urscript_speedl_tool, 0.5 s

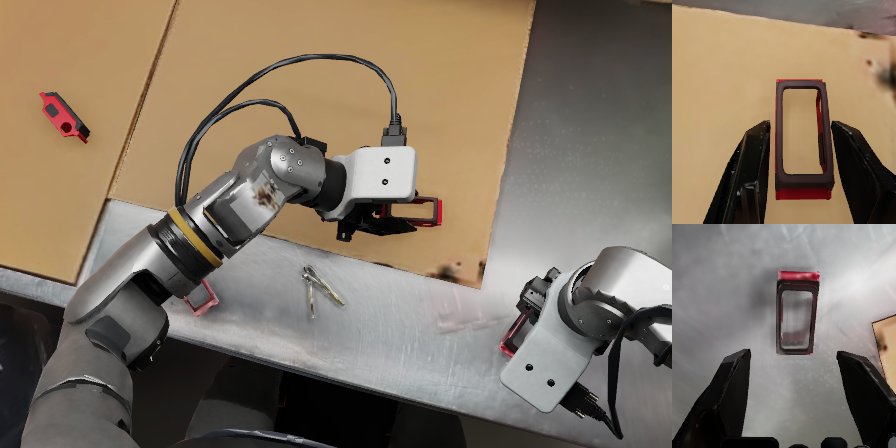R 203 660 63, 0 100 -2, -79 1 61, 50. L 75 701 182, 77 63 -5, -6 -1 -100, 33. Camera 721, 0 97 23, 100 0 0

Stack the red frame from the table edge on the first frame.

speedl(in_tool([0.002, 0.002, 0.052, -0.01, 0.01, 0.02]), a=5) # right
rq_move(99) # right
speedl(in_tool([0.011, -0.001, -0.032, 0.00, 0.00, 0.00]), a=5) # left
rq_move(100) # left
